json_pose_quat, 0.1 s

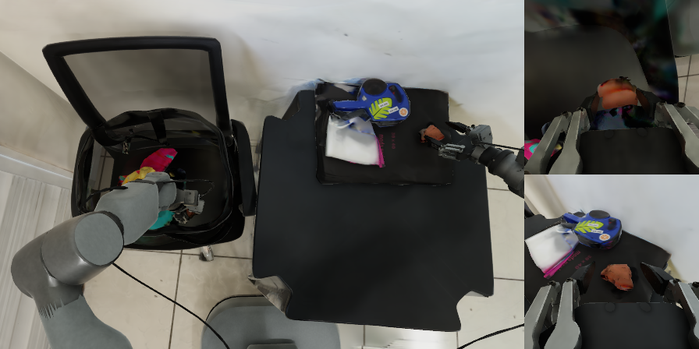R 657 -440 70, 67 46 -59, 57 -82 0, 80. L 450 303 -200, -5 -7 -100, -99 11 4, 61. Camera 345 87 894, 21 -3 -98, 1 -100 3
{"right": {"position": [0.657, -0.440, 0.070], "rotation": [0.134, -0.851, -0.265, -0.433], "gripper": 0.080}, "left": {"position": [0.450, 0.303, -0.200], "rotation": [0.041, 0.668, -0.743, 0.011], "gripper": 0.061}}

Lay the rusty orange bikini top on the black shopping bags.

{"right": {"position": [0.658, -0.441, 0.076], "rotation": [0.134, -0.851, -0.272, -0.429]}, "left": {"gripper": 0.054}}
